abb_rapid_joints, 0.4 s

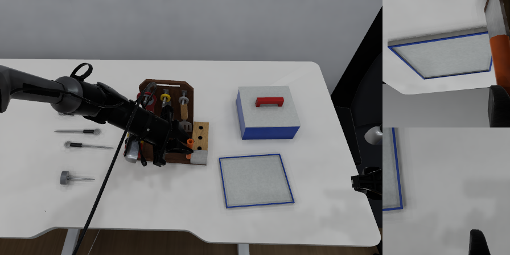R joints -21 68 -23 16 30 -33, 206 -353 157, 33 0 -94, -1 -100 0, 36. L joints -24 122 -62 -75 41 -47, 314 7 104, -1 -73 -68, 100 -6 4, 19. Camera 9 -10 634, 56 1 -83, 2 -100 0
T_ROB_R: MoveAbsJ [-20.7,68.4,-22.7,16.5,30.2,-32.9], vmax, fine, tool0;
T_ROB_R: g_MoveTo 35.8;
T_ROB_L: MoveAbsJ [-23.7,122.0,-62.1,-74.6,41.4,-47.0], vmax, fine, tool0;
T_ROB_L: g_MoveTo 19.2;

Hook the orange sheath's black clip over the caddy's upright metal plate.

T_ROB_R: g_MoveTo 37.0;
T_ROB_L: MoveAbsJ [-25.6,125.1,-64.1,-78.8,43.4,-46.2], vmax, fine, tool0;
T_ROB_L: g_MoveTo 0.0;
